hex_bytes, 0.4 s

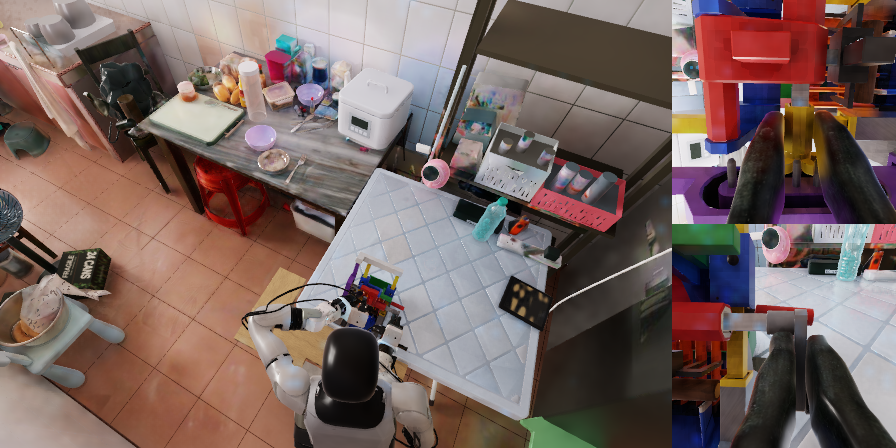R 210 1084 392, 42 9 90, 91 1 -42, 7. L 95 1067 456, 63 56 53, -26 80 -54, 17. Camera 1199, 1 82 57, 100 -2 0

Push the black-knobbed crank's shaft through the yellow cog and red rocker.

80F7A37F3800800800FFF7E48007F3800800800FFF
